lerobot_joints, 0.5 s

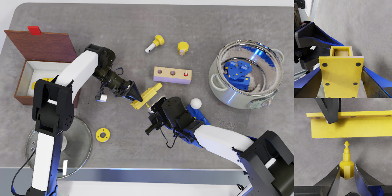R joints 40 98 45 11 -3 -3, 323 -23 45, 51 50 -71, 69 -72 -1, 19. L joints -17 138 112 -78 58 -153, 359 33 78, -40 -77 -50, 35 37 -86, 52. Camera 2 1 882, 41 0 -91, 1 -100 1
{"right_j1.pos": 40.4, "right_j2.pos": 98.5, "right_j3.pos": 44.9, "right_j4.pos": 11.0, "right_j5.pos": -3.0, "right_j6.pos": -3.0, "right_grip.pos": 22, "left_j1.pos": -17.4, "left_j2.pos": 138.4, "left_j3.pos": 112.3, "left_j4.pos": -78.0, "left_j5.pos": 58.4, "left_j6.pos": -153.4, "left_grip.pos": 59}

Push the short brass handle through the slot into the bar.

{"right_j1.pos": 40.6, "right_j2.pos": 99.6, "right_j3.pos": 47.7, "right_j4.pos": 9.4, "right_j5.pos": -2.9, "right_j6.pos": -3.0, "right_grip.pos": 0, "left_j1.pos": -17.4, "left_j2.pos": 138.4, "left_j3.pos": 112.3, "left_j4.pos": -78.0, "left_j5.pos": 58.5, "left_j6.pos": -153.5, "left_grip.pos": 12}
